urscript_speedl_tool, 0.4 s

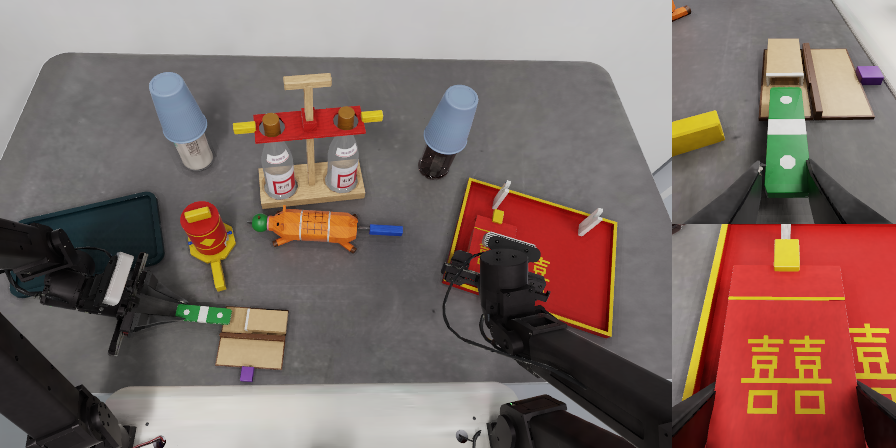R 298 708 290, 23 68 70, 95 1 -31, 76. L -247 714 200, 89 45 -7, -7 -1 -100, 26. Camera 747, 3 89 46, 100 -3 0

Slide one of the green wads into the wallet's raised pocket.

speedl(in_tool([-0.029, 0.000, 0.029, 0.00, -0.01, 0.00]), a=5) # right
rq_move(159) # right
speedl(in_tool([0.000, 0.000, 0.000, 0.00, 0.00, 0.00]), a=5) # left
rq_move(255) # left
